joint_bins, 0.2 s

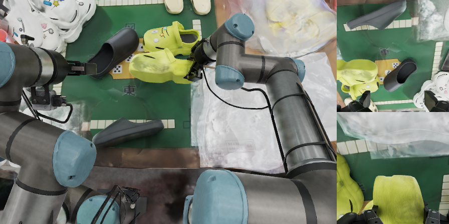R joints 86 -84 111 -120 -65 -90, 525 -27 175, 8 41 -91, -100 7 -6, 65. L joints 72 -126 111 -103 -82 -15, 380 283 421, 48 -1 -87, 2 100 0, 88. Camera 74 6 975, 33 4 -94, 5 -100 -2

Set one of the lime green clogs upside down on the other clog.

128 128 128 128 128 128 73 128 128 128 128 128 128 255
